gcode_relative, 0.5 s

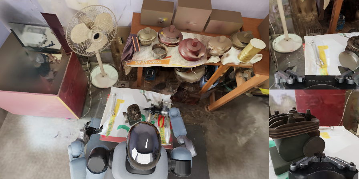R 504 -44 72, 21 91 -36, 97 -23 0, 0. L 294 337 241, 78 -21 -59, -25 -97 3, 104. Camera -87 40 1472, 50 1 -87, 5 -100 2

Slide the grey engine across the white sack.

T1 G91 G1 X8.2 Y34.4 Z-16.4
